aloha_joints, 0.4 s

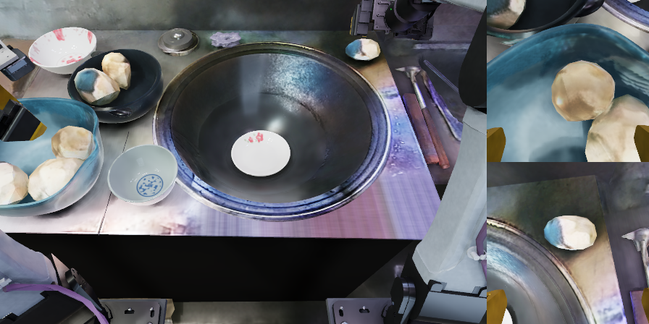R joints -7 120 98 -27 0 0, 554 -301 144, 65 -8 -75, -13 -99 0, 93. L joints 39 106 84 -68 31 79, 318 382 138, 33 -39 -86, -66 -75 9, 85. Camera -64 0 544, 57 1 -82, 0 -100 -1
[0.682, 1.845, 1.473, -1.193, 0.536, 1.382, 0.91, -0.128, 2.096, 1.708, -0.464, 0.002, 0.001, 1.00]

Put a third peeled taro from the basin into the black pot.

[0.630, 1.960, 1.463, -1.184, 0.533, 1.325, 0.92, -0.128, 2.096, 1.708, -0.464, 0.002, 0.001, 1.00]
